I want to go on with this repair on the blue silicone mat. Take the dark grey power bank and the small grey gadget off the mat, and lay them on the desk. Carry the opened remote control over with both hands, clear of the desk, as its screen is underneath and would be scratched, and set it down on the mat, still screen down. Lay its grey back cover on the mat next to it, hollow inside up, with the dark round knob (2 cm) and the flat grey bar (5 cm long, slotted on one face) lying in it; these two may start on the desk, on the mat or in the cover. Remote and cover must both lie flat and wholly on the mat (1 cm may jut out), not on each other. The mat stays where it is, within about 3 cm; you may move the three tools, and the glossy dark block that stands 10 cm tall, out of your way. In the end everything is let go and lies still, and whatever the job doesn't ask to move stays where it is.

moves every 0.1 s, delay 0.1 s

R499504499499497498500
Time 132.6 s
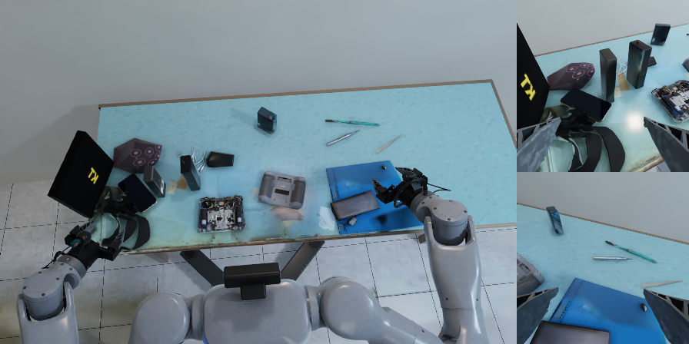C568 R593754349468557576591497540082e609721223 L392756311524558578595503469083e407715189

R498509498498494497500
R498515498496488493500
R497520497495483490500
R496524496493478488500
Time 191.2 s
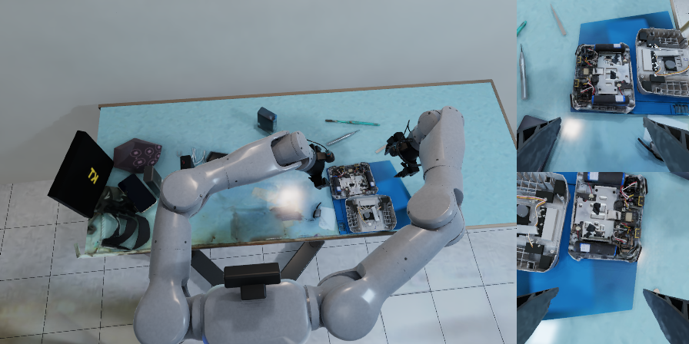C568 R609780366477597495478500598081e599699300 L555778359555583508515500401082e451712318

hold
hold
hold
hold
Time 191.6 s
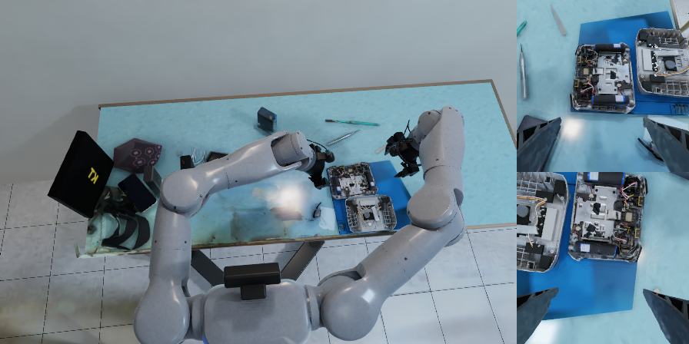C568 R609780366477597495478500598081e599699300 L555778359555583508515500401082e451712318

done
